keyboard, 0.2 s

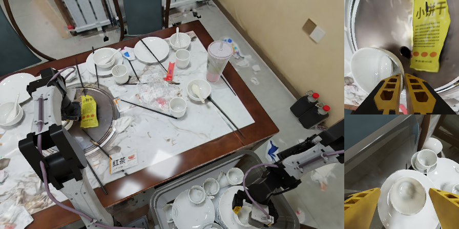R 292 837 9, -24 74 -63, -93 2 37, 92. L -410 721 366, -20 98 6, 97 19 14, 6. Camera 1100, 0 88 47, 100 0 0

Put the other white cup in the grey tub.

R> a7 r17 w11 e2 L> d15 f5 s14 x6
